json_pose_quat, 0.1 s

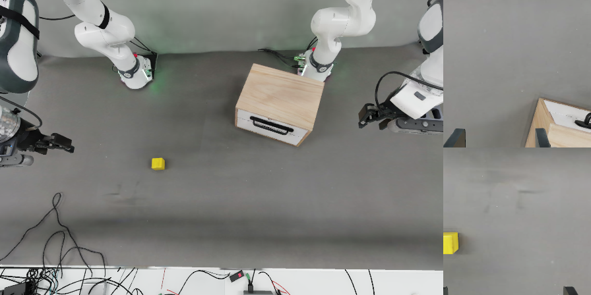R 597 -521 420, 0 -1 -100, 6 -100 1, 83. L 542 453 450, 1 -2 -100, -8 -100 2, 52. Camera 823 27 1040, -34 -4 -94, 0 100 -4
{"right": {"position": [0.597, -0.521, 0.420], "rotation": [0.004, 1.000, 0.031, 0.000], "gripper": 0.083}, "left": {"position": [0.542, 0.453, 0.450], "rotation": [0.009, 0.999, -0.042, 0.005], "gripper": 0.052}}

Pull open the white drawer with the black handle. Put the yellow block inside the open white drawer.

{"right": {"position": [0.581, -0.495, 0.381], "rotation": [0.005, 0.999, 0.027, 0.020]}, "left": {"position": [0.536, 0.432, 0.432], "rotation": [0.028, 0.993, -0.114, -0.003], "gripper": 0.024}}
